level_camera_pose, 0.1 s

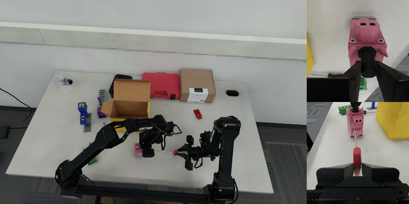R 159 1053 346, -87 48 13, 15 0 99, 14. L -48 999 370, -42 91 -7, 15 0 -99, 18. Camera 1136, 2 84 55, 100 -2 0
R540763337413548513515500599014 L488750343458591493515500401018

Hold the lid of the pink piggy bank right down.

R540763337413548513515500599000 L485750342461591486532500405004
